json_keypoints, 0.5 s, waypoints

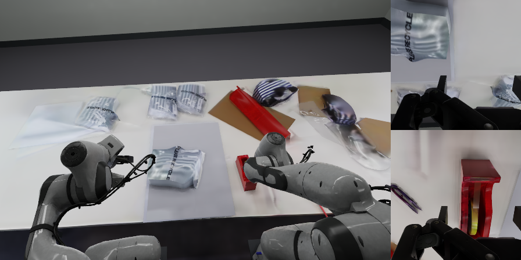R 368 -283 161, 11 1 -99, -8 100 0, 89. L 350 361 384, 46 3 -89, 1 100 3, 89. Camera -113 36 1123, 64 -2 -77, -7 -100 -3
{"right": {"points": [354.7, -283.8, 280.1, 372.7, -337.3, 161.0, 363.6, -228.9, 160.6]}, "left": {"points": [294.5, 357.6, 490.8, 350.3, 415.1, 386.1, 349.6, 306.4, 382.6]}}

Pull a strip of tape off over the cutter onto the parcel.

{"right": {"points": [357.1, -280.3, 281.1, 375.7, -333.0, 161.7, 368.3, -224.4, 162.3]}}
